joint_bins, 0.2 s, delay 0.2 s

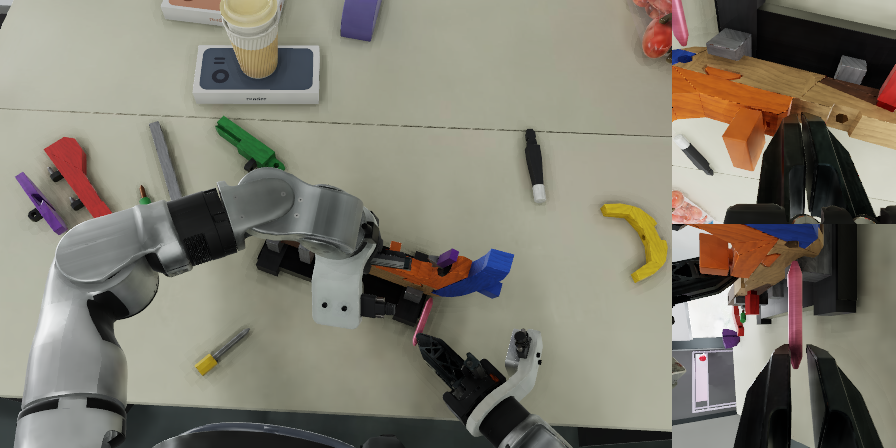R joints 15 -15 -23 -20 102 68 -13, 215 -96 53, 67 67 -33, -9 -36 -93, 7. L joints -82 32 -71 12 28 -32 -63, 299 -23 73, 20 -27 -94, 11 96 -25, 0. Camera 62 -18 683, 41 6 -91, 14 -99 0

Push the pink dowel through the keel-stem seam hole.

124 127 128 131 131 128 125 0 128 128 128 128 128 128 128 0
